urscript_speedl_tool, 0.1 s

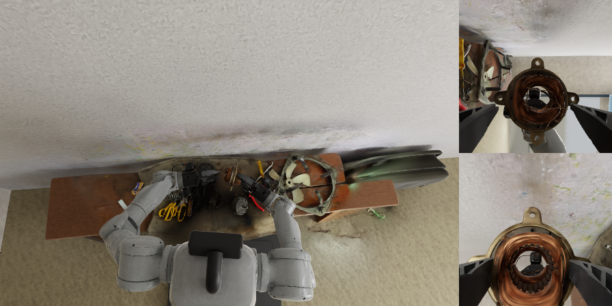R 52 1235 292, -80 -6 60, -6 100 2, 74. L -42 1233 303, 99 5 16, 5 -100 -1, 78. Camera 1494, 1 95 32, 100 -1 0

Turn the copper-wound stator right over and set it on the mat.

speedl(in_tool([0.000, 0.000, 0.000, -0.08, 0.01, 0.04]), a=5) # right
rq_move(147) # right
speedl(in_tool([0.014, 0.015, -0.178, 0.56, 0.06, 0.10]), a=5) # left
rq_move(0) # left
